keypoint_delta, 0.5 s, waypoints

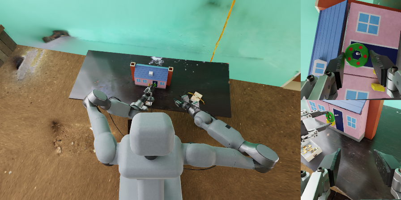R 207 1084 598, -38 50 78, 90 0 44, 50. L 33 1163 749, 52 1 85, 22 97 -14, 37. Camera 1274, 0 88 47, 100 -1 0

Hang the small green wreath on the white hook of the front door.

R500500500496500498504500502 L502503506501489500505501496
